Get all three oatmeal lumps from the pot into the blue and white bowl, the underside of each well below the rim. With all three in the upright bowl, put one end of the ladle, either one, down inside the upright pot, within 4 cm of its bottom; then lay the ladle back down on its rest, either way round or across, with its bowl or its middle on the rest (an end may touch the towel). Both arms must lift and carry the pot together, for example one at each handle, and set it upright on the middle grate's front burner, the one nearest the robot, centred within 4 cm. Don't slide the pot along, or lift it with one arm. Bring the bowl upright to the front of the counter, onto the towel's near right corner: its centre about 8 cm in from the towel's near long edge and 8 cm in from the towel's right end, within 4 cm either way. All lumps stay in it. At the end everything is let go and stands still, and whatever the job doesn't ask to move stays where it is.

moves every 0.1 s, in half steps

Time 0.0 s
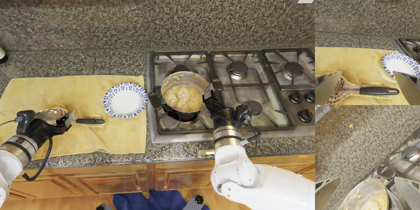C556 R556637357505511599576564489085e617601248 L421648343515542589598485491086e392648204

R488506507488494492500
R477512513477486485500
R475500517475484483500
R476498518475486483500
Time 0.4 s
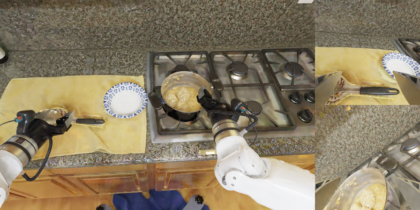C556 R552641359498528596583554486085e617599247 L421648343515542589598485491086e392648204

R473500518476486482500
R473502518476484482500
R473502518474484481500
R473500518474486481500
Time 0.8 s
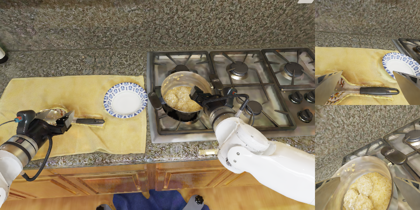C556 R546644362492548588591539487085e614593250 L421648343515542589598485491086e392648204

R472500520474486481500
R472502520473484482500
R472502520475484483500
R472502520476486482500
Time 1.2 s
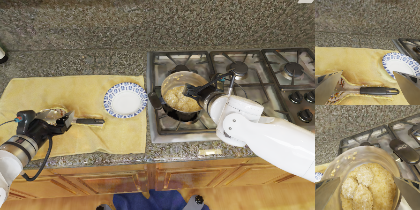C556 R541646365490565575597524491085e606586257 L421648343515542589598485491086e392648204

R471506519474486481500
R471508519474484481500
R473506518476486482500
R477504516480490487500
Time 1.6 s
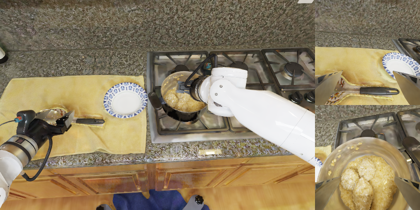C556 R536648367492578562599512498085e596581264 L421648343515542589598485491086e392648204

R481504514483492489500e456502533
R491504511490494493500e478510522
R488504507493496496500
R488504507490494493500
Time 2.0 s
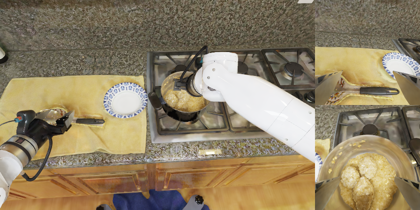C556 R533649369494584553600505503085e588581269 L421648343515542589598485491086e392648204

R486504507488492492500
R486504510488494492500
R488504507490496493500
R492502504496498495500e486512514
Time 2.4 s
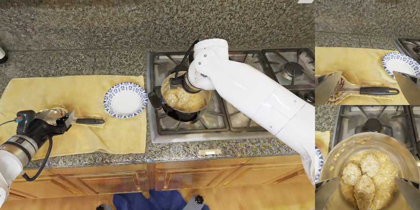C556 R531649370497588547600500507085e582580272 L421648343515542589598485491086e392648204

Re500514507
hold
hold
hold
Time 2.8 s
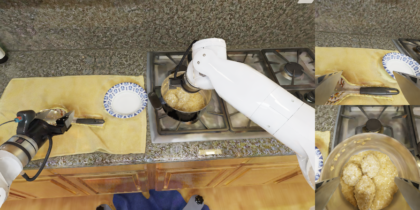C556 R531649370497588547600500507085e582582273 L421648343515542589598485491086e392648204

hold
R504522515502506501500
R505542529504510501500
R504558534506512499491
R502556533506512499491
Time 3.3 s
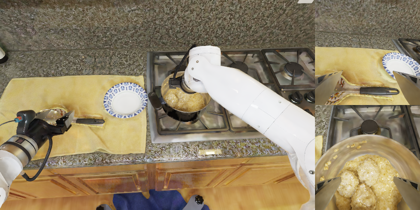C556 R532657376500586550600500500079e580586276 L421648343515542589598485491086e392648204

R501548527503510499495
R503536521503508499500e492532516
R500522514e499528512
R498518511502504501495
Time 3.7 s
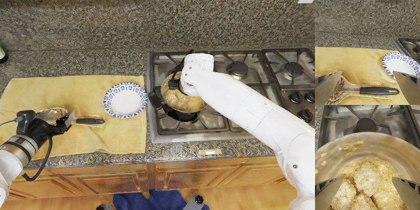C556 R532664380503586552600500495076e577591279 L421648343515542589598485491086e392648204

R501516513503504502495
R499516512
R499516509500504500500
R501514510
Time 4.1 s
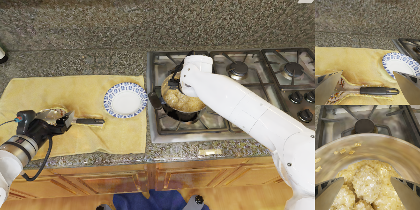C556 R532666382504585553600500492072e576593280 L421648343515542589598485491086e392648204

R500514507503502499500
R502514508503504499500
R499512504
R499508502
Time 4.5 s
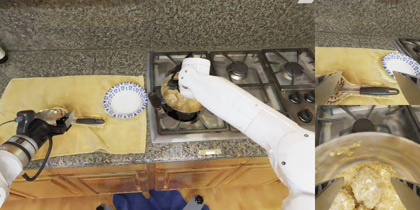C556 R533669383505584553600500491072e575594281 L421648343515542589598485491086e392648204

hold
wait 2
R500514500
R497526501
R498534499503498499500
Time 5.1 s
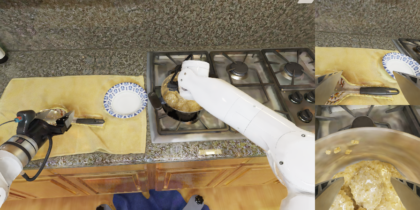C556 R532672383505584554600500490072e575595281 L421648343515542589598485491086e392648204

R497532501
R501532488500498500487
R499530480500500500487
R498518484500500500460
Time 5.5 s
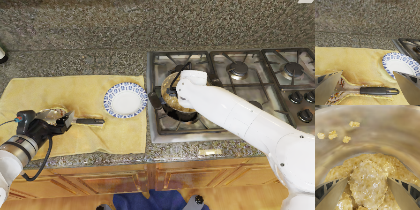C556 R532677381505583555600500491054e577597281 L421648343515542589598485491086e392648204

R500508493498500499460
R503500499500500500460
R502498501500500500469
R500500500500500500469
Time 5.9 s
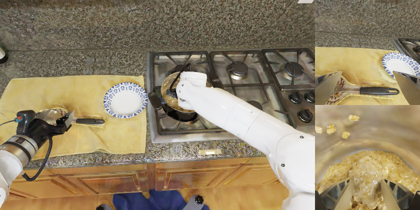C556 R532678381505584555600500491032e577597281 L421648343515542589598485491086e392648204

R502498501500500500469
R500474500
R500448500
R498414499
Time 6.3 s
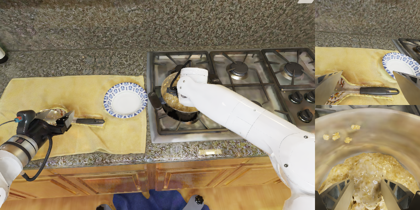C556 R532672380505584554600500491032e577595280 L421648343515542589598485491086e392648204

R499398494
R499406494
R498422496
R499458497
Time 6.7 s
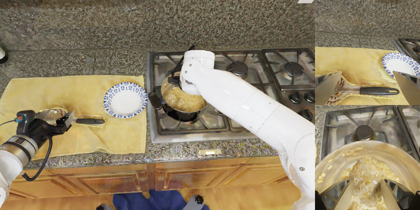C556 R532656379505584554600500491032e578589278 L421648343515542589598485491086e392648204

R499482502e504504501
Re503508502
hold
hold
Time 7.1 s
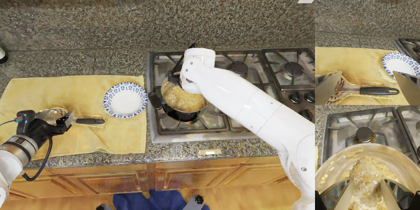C556 R532655379505584555600500491032e578589278 L421648343515542589598485491086e392648204

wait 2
R477476502501492503490
R456454502502484504490
R435448505504482505490
R430462504502482504490
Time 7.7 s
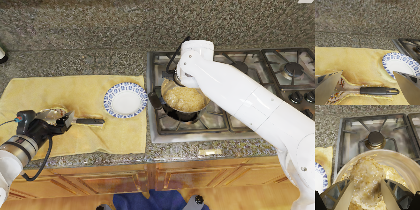C556 R525649379498583555600502499032e577587278 L421648343515542589598485491086e392648204

R427470502502480504490
R453480502502488501490
R452490504502488501490
R437496504503484502490e473512511
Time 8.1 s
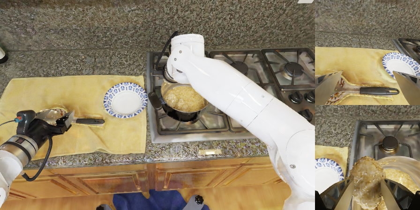C556 R512645380490582556599504512032e571587279 L421648343515542589598485491086e392648204

R421498500502482504490e468512512
R446500498501488503490
R447500501501488503490
R437502504501484503490
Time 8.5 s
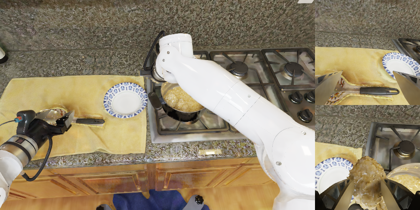C556 R500645380483582555597506522032e566588281 L421648343515542589598485491086e392648204

R421504500502480504490
R447502501502488501490
R450512500502488501490
R438518502502482504490
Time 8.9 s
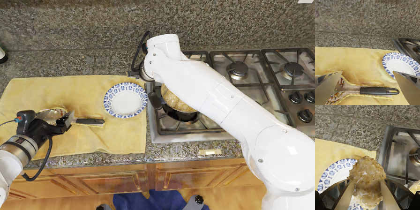C556 R490645381477581555595507531032e560590282 L421648343515542589598485491086e392648204

R427528498499478504490
R454518501501488503490e468498501
R458528501502492501490e468500501
R459540504503492499490
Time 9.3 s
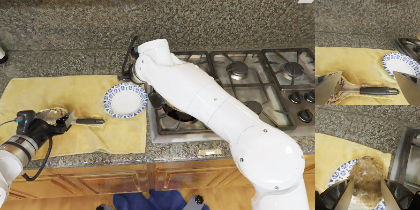C556 R478651381468579552590509542032e553592283 L421648343515542589598485491086e392648204

R447554501500492500490
R465540498
R471542500500496500490
R472554503502494501490
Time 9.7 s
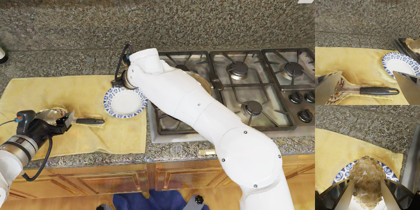C556 R470659381465579551589510545032e548596284 L421648343515542589598485491086e392648204

R467574500500492500490
R478550497
R481548500500494500490
R477550502502494501490
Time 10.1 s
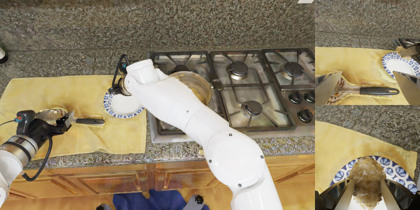C556 R465670381463579549586510549032e544602284 L421648343515542589598485491086e392648204

R479562498500494500490e472524498
R484538499
R494530501
R493528503
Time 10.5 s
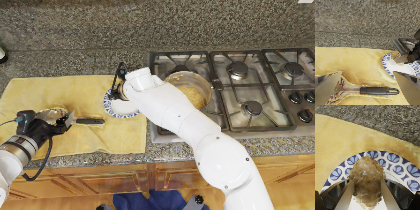C556 R463678381462578549585510551032e540606284 L421648343515542589598485491086e392648204

R491532499
R494520498
R498516499
R500516500
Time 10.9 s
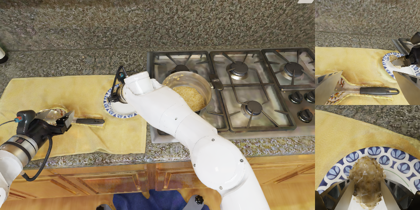C556 R462681381461578549585510551032e539608284 L421648343515542589598485491086e392648204

R500518500
R497516501
R498516499
R498518499
